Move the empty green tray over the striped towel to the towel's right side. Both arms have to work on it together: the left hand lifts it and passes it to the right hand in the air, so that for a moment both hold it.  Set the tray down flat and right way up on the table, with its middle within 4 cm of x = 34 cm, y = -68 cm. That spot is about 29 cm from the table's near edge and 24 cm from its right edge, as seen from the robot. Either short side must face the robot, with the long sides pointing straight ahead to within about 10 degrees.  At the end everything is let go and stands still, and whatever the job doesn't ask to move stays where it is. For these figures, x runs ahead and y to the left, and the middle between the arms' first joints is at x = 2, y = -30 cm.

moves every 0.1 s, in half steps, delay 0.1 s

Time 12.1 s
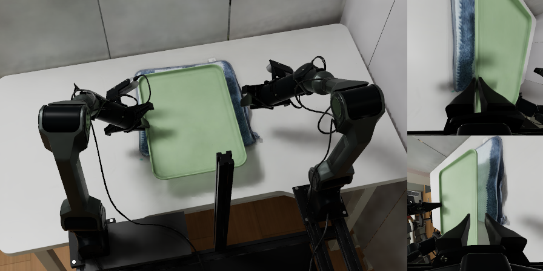C558 R529815474438576520579560517030 L459826462555578529578440515006

L503490503
L502494501
L500496500
hold
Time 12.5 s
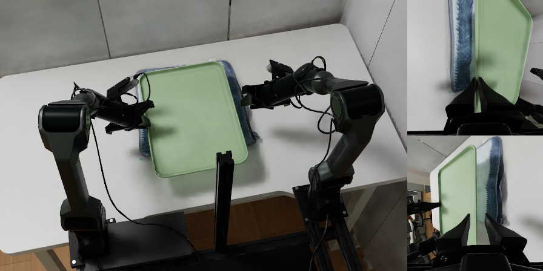C558 R529815474438576520579560517030 L460825462556578529577439515006

hold
hold
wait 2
R482514503498500499494
R469524504500500500494
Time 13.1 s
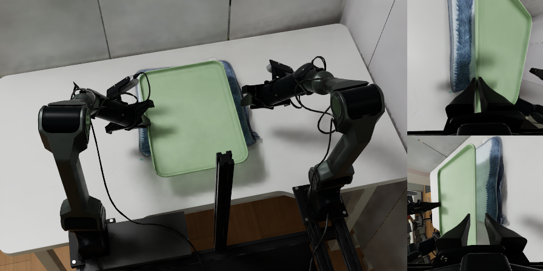C558 R529816474438576519578560516029 L460825462556578529577438515006

R463530505
R467526504503498499500
R474522502
R478520501
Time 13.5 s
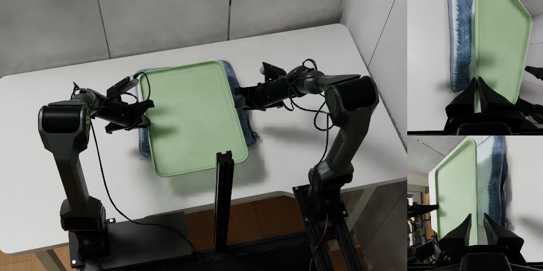C558 R524820475438576520579559516024 L460825462556578529577438515006

R480516502
R482514503
R485512501
R485512499501498498494
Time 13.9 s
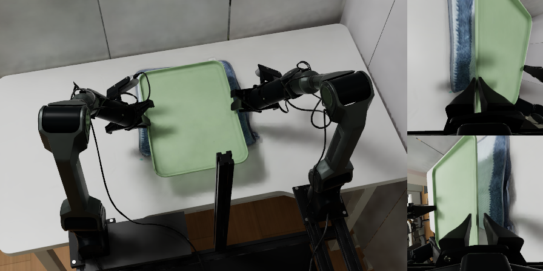C558 R522823476439576520579559516024 L460825462556578529577438515006

R485512499501498498494
R488508498500498500494
R492504497
R492502497500498500494
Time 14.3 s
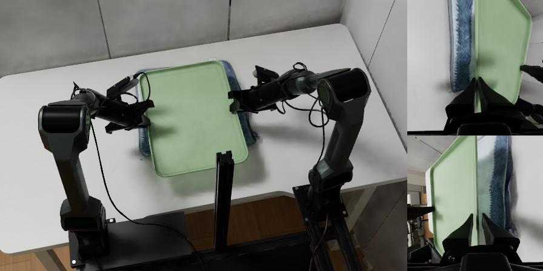C558 R521825476439577520579559516017 L460825462556578529577438515006

R495500496
R495500496
R495500496
R497500497
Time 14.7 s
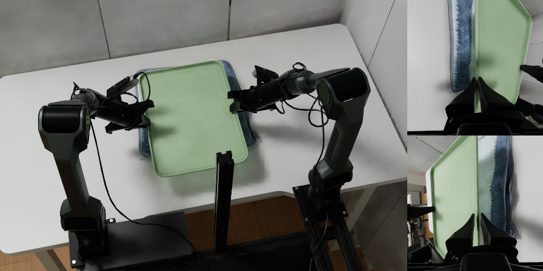C558 R520825477439577520579559516012 L460825462556578529577438515006

hold
R499500497500500500488
R499500497500500500488
R497500495499500502495
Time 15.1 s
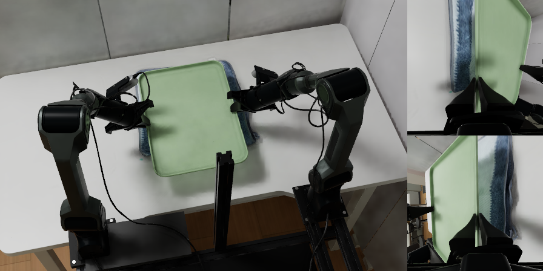C558 R520825477439577520580558517006 L459825462556577529577438515006

R497498497499500502495
R497500497499500502495
R499500497
R499498497
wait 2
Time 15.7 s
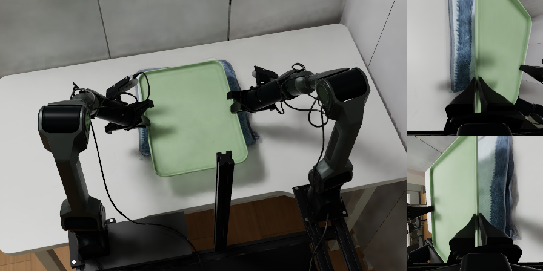C558 R520825477439577520579558517005 L459825462556577529577438515006

L498498499500500500519
L496494499500500500519
L484476492500500500531
R497496501 L467466485499500502519
R523496508 L456460481500500506517
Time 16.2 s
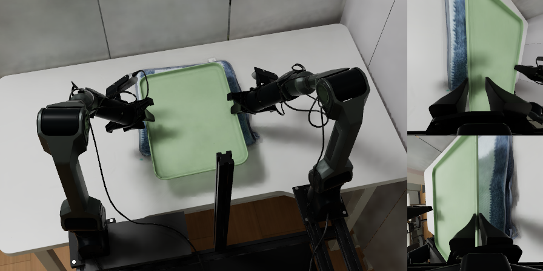C558 R520826476440577519580558516006 L459820461559575530575436515041

R546496513 L450460479499502508509
R570498517500502500495 L449464470499502515510
R584498519 L446466461499502521507
R587496516 L445470456500502525500
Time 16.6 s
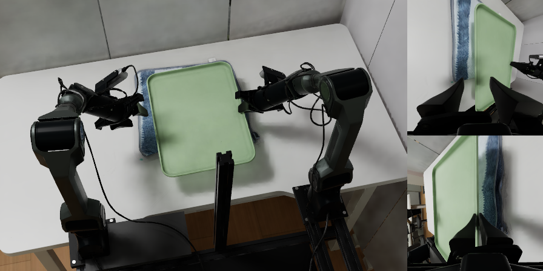C558 R528827478440577519580559515006 L454812458557576530577437514054

R587496516 L446478453499502529500
R586496514503498499495 L449484451498500531500
R586496514 L449488451498500531500
R559494511 L461498466497500522500
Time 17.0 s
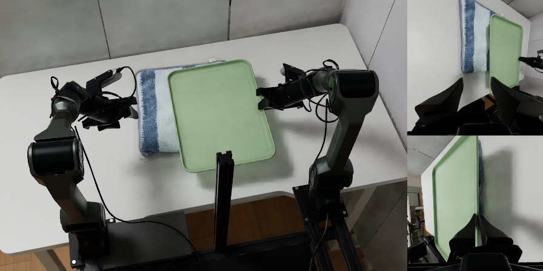C558 R542827480440578520580558514006 L447805451547582531584447512056

R559494513 L468502475498500518500
R567498514 L471504480499500516500
R582500514500500500495 L470502482499498516500
R562502510 L475506487498498514500
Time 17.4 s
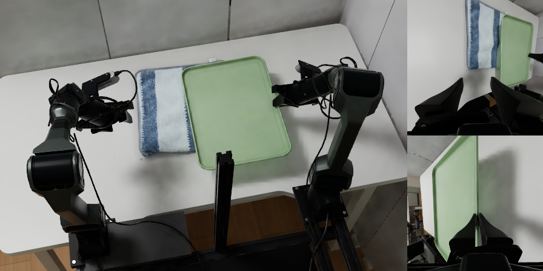C558 R555827483441578521580558515006 L444802446540586531588454512056

R562502510 L479510493499500510500
R568502510 L484512499499500508500
R580502512 L485512499499500508500
R561500507 L485514499498500506500
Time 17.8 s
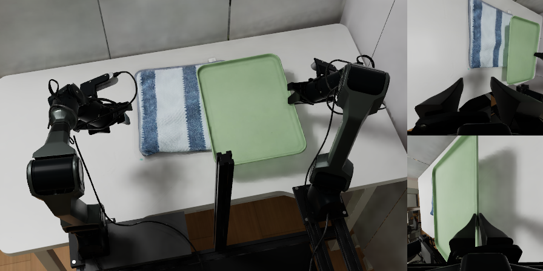C558 R566827486441578522581557514006 L443801445539587531589456512056

R561502507500500500495 L485514499498500506500
R567502507 L489512501
R579502509 L491508501
R559502507 L495506503
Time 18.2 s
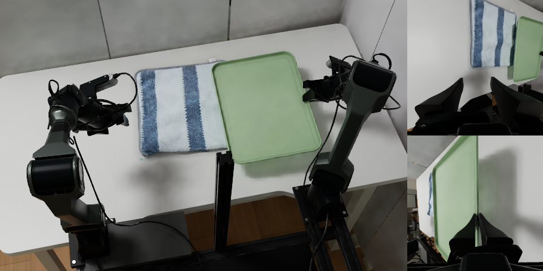C558 R576828488442578523581556514006 L442802445537588530590457512056

R559502505 L497504503
R568502506497500501495 L499502504
R580502507
R560502503
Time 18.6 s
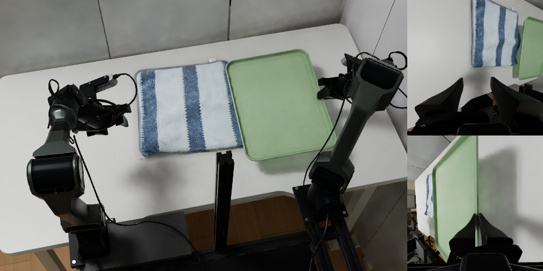C558 R589828491443578523582556514006 L442803445537588529590458513056

R559508505499500497495
R565512507498498493495
R571514509499496491495
R569532508501498484495
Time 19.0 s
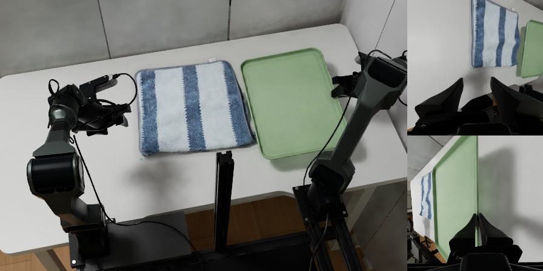C558 R600830494446581524584552514006 L442803445537588530590458513056

R558546504501498479495
R538542500502498482495
R525542500501498485495
R517540499501500490495
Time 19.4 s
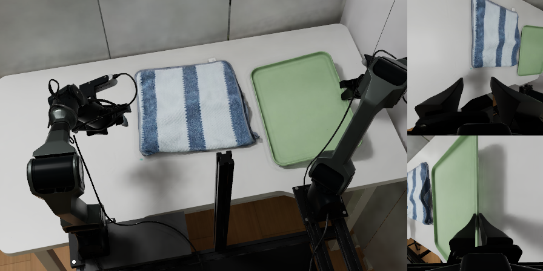C558 R605835494452584524588546516006 L442803445537588530590458513056

R518548497502500488495
R516548497502500488495
R514542496501500490495
R515538499502500488495
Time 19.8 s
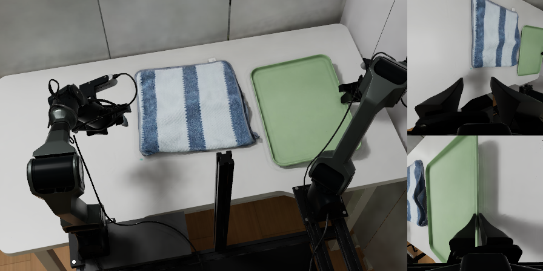C558 R606840494453585524588545516005 L442803445537588530590458513056

R516538497500500487495
R518538497501498485495
R518538497501498485495
R517538499501498485495
